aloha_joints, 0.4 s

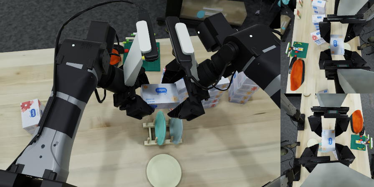R joints 20 98 100 -77 -39 -67, 293 -13 233, -4 66 -75, 100 5 -1, 79. L joints -17 97 100 -78 40 68, 302 31 237, -1 -67 -74, -100 -1 2, 58. Camera 19 90 768, 49 -5 -87, -11 -99 0
[-0.301, 1.697, 1.745, -1.365, 0.700, 1.179, 0.62, 0.353, 1.713, 1.742, -1.342, -0.687, -1.165, 0.84]

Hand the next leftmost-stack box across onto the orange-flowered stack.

[-0.301, 1.694, 1.743, -1.365, 0.696, 1.177, 0.45, 0.354, 1.712, 1.741, -1.327, -0.661, -1.140, 0.45]
